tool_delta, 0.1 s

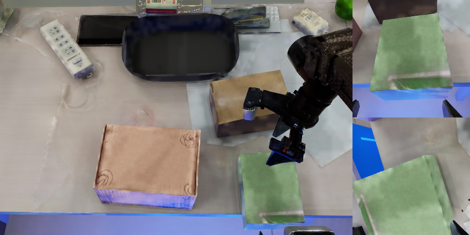R 164 717 291, -35 89 -30, 28 40 87, 87. L 159 742 125, -11 53 84, 99 17 1, 77. Camera 851, -4 89 45, 100 4 0

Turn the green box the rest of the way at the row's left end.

R498499502501501500501 L502502500499502497498
